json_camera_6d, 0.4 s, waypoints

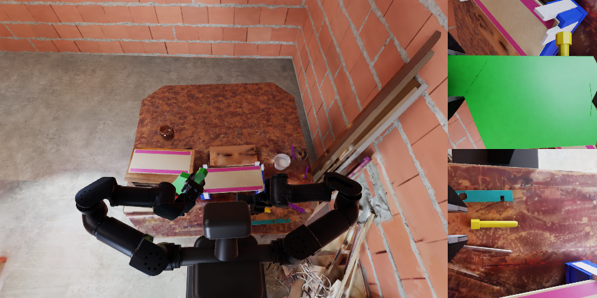R 128 312 1232, -34 45 83, 1 -88 48, 27. L -125 140 1147, 14 -42 90, -79 -59 -15, 40. Camera 1328, -1 -50 -87
{"right": {"position": [0.128, 0.312, 1.232], "rotation": [-0.942, -0.170, -0.290, 0.009, -0.876, 0.483], "gripper": 0.027}, "left": {"position": [-0.125, 0.140, 1.147], "rotation": [-0.598, 0.686, 0.415, -0.789, -0.595, -0.154], "gripper": 0.040}}

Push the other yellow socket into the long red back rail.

{"right": {"position": [-0.006, 0.298, 1.258], "rotation": [-0.787, -0.215, -0.578, 0.092, -0.968, 0.235], "gripper": 0.028}, "left": {"position": [-0.125, 0.140, 1.147], "rotation": [-0.598, 0.686, 0.415, -0.789, -0.595, -0.154], "gripper": 0.000}}
